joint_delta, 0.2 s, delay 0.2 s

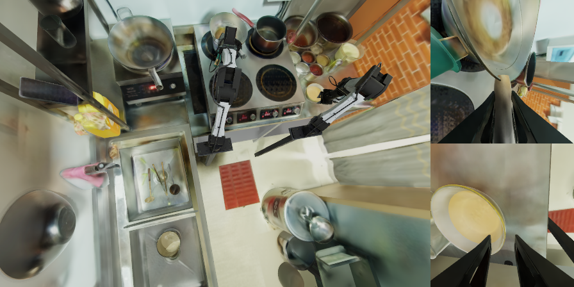R joints -50 113 49 -15 -7 54, 230 -536 278, 22 -6 -97, -95 21 -22, 39. L joints -17 123 98 -15 21 -65, 548 76 487, 58 -54 -61, 35 -51 79, 26. Camera -185 423 1288, 21 -13 -97, -19 -98 9

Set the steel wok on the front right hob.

R490321492318499488501 L500483645340499501474
